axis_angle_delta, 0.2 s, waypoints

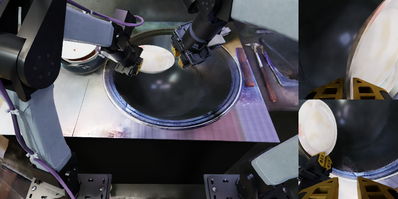R 309 -65 185, 36 21 -91, -78 -46 -42, 16. L 404 71 52, 39 -27 -88, 75 -45 48, 5. Camera -105 13 559, 59 2 -81, 1 -100 -2

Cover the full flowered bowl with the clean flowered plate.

right position: -0.8 -0.7 0.0; rotation: -0.71 0.63 -0.32 1.5; gripper: 1.6
left position: 0.5 -1.7 -4.3; rotation: 0.71 -0.67 -0.22 2.2; gripper: 0.0
